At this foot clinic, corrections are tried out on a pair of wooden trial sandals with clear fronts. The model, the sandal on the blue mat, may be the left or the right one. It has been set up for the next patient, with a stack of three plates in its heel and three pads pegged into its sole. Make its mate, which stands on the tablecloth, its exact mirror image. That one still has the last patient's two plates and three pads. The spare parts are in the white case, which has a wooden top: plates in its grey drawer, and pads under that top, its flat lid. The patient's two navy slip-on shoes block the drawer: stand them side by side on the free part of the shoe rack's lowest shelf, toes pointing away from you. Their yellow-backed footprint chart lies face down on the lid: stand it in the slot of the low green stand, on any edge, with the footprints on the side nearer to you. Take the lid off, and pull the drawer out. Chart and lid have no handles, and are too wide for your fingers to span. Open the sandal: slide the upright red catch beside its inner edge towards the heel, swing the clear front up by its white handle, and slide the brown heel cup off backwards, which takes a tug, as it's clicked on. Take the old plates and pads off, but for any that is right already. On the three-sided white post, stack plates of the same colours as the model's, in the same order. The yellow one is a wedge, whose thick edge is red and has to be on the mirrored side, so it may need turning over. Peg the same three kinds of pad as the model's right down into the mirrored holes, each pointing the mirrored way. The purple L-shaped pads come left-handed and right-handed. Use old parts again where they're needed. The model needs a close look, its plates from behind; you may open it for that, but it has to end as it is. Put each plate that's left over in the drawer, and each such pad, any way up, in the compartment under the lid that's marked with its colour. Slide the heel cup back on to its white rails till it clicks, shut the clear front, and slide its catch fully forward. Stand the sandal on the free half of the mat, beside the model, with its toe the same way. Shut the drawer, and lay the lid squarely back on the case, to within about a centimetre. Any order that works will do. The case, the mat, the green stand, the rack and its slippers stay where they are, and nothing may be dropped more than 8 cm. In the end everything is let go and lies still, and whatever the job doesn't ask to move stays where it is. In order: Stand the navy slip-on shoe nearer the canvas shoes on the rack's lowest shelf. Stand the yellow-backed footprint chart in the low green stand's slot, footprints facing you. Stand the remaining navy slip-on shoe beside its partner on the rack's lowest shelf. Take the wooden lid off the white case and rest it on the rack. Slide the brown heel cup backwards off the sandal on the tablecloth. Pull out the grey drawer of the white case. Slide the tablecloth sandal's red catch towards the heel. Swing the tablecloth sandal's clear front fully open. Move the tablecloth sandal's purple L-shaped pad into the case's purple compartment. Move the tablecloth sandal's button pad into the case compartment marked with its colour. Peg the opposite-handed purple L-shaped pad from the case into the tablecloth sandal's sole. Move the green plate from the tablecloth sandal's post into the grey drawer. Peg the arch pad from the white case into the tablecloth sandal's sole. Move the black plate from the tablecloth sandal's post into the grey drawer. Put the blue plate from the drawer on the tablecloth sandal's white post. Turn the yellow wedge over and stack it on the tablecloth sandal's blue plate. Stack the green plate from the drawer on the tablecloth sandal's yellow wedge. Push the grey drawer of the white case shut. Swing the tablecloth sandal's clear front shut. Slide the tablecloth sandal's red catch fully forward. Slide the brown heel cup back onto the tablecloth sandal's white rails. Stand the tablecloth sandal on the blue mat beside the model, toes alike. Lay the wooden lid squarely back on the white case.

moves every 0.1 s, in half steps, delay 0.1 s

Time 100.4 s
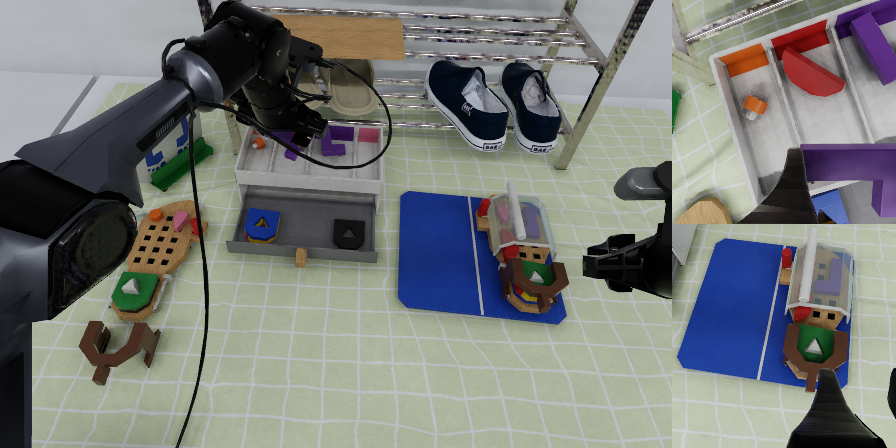C551 R577596320497577564600500504031 L483607381504590543594512467061

L601520514512452471490
L567528512503468484490
L537524510496480496490
L508506508496490502490
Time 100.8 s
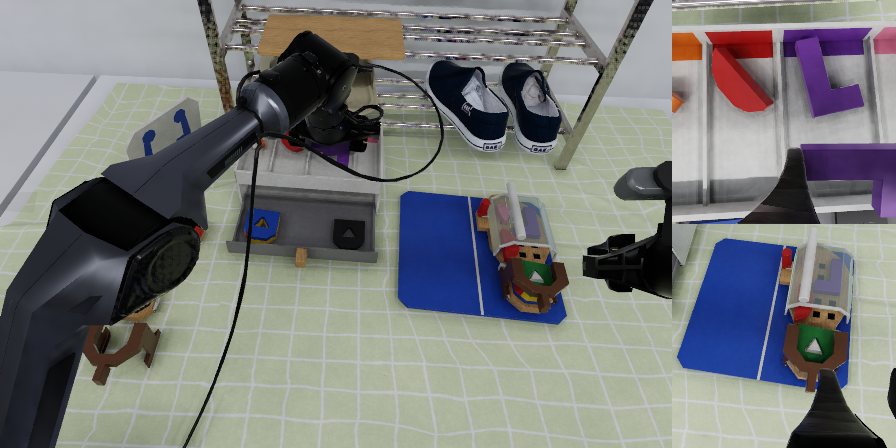C551 R577596320497577564600500504031 L499613382504589546599501489061

L496492504500494502490
L494484504
L494480506506496500490
L494480506506496500490
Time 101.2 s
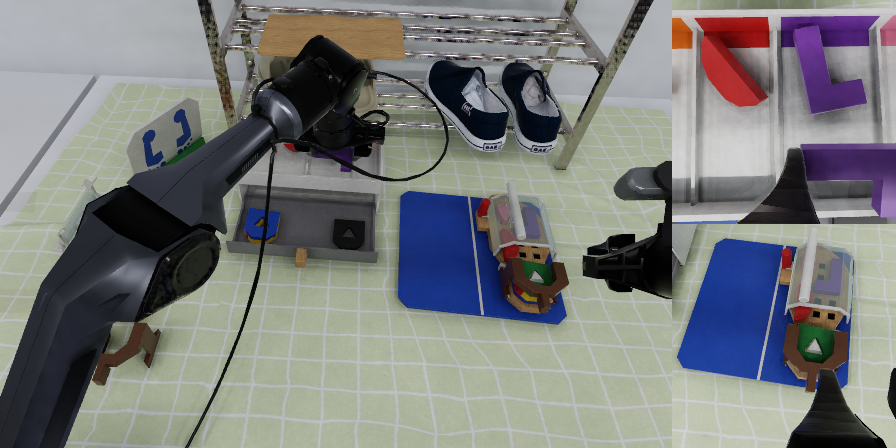C551 R577596320497577564600500504031 L500615382502590543600502491061

L494480506506496500490
L496482506
L496484504
L498488502
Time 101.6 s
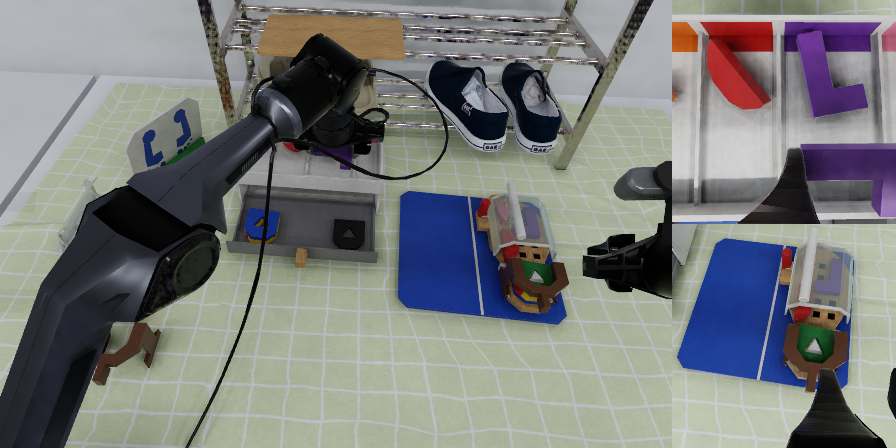C551 R577596320497577564600500504031 L499614382501589545600502493061

L500492500
L502494500
hold
hold
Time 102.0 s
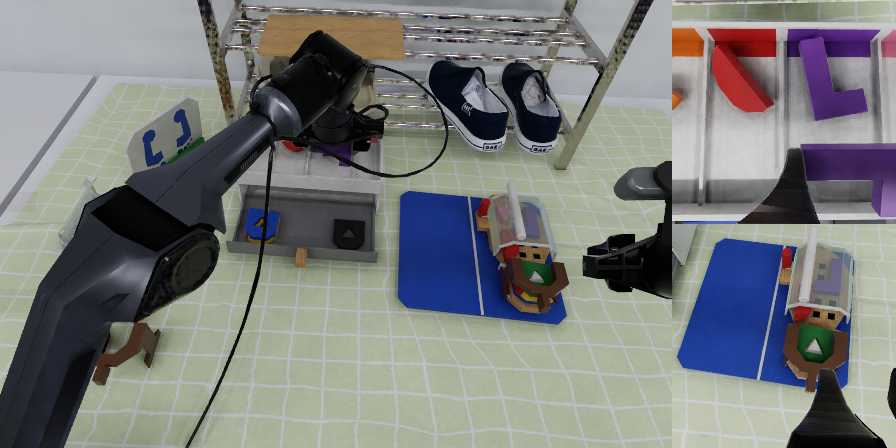C551 R577596320497577564600500504031 L499613383501589546600502493061

hold
hold
L502520498504502500490
L502540498508502500490
L504548500508500498490
